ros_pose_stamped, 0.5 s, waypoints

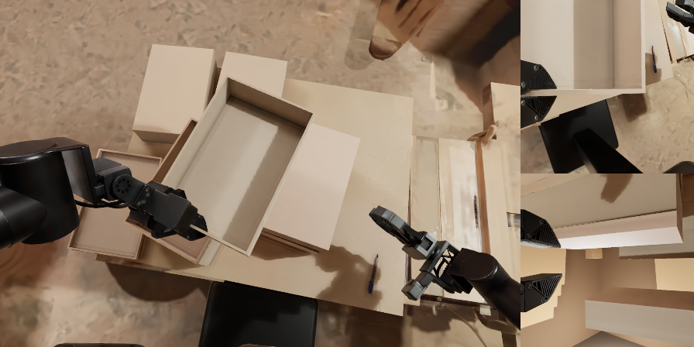R 415 -237 247, 51 86 0, 0 0 100, 31. L 270 193 413, -13 -45 -88, -96 27 1, 6. Camera 215 49 1096, 28 5 -96, 18 -98 0
right_pose: {position: {x: 0.4147, y: -0.2370, z: 0.2472}, orientation: {x: 0.185, y: 0.681, z: 0.684, w: 0.186}}
right_gripper: {position: 0.0310}
left_pose: {position: {x: 0.2695, y: 0.1932, z: 0.4126}, orientation: {x: 0.588, y: -0.772, z: 0.142, w: 0.196}}
left_gripper: {position: 0.0056}

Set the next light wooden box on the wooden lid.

right_pose: {position: {x: 0.4147, y: -0.2371, z: 0.2472}, orientation: {x: 0.185, y: 0.681, z: 0.684, w: 0.186}}
right_gripper: {position: 0.0312}
left_pose: {position: {x: 0.2714, y: 0.1854, z: 0.4183}, orientation: {x: 0.582, y: -0.777, z: 0.144, w: 0.193}}
left_gripper: {position: 0.0000}
